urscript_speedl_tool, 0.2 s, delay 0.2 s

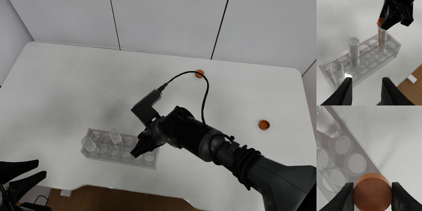R -24 612 248, -27 92 27, 72 0 70, 34. L -254 476 116, 65 51 56, 66 -2 -75, 25. Camera 749, 0 87 50, 100 0 0

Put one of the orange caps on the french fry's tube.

speedl(in_tool([0.009, -0.002, 0.004, 0.01, -0.21, 0.01]), a=5) # right
rq_move(183) # right
speedl(in_tool([0.000, 0.000, 0.000, 0.00, 0.00, 0.00]), a=5) # left
rq_move(188) # left
